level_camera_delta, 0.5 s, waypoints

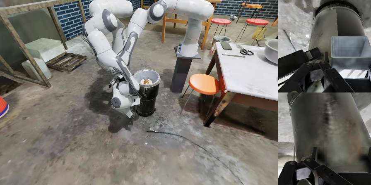R -7 779 728, 40 64 66, -71 -24 66, 88. L -67 730 806, 53 84 -12, 17 3 98, 50. Camera 984, 0 69 73, 100 0 0

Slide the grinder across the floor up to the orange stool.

R548502514503501495500 L548494494499500484499
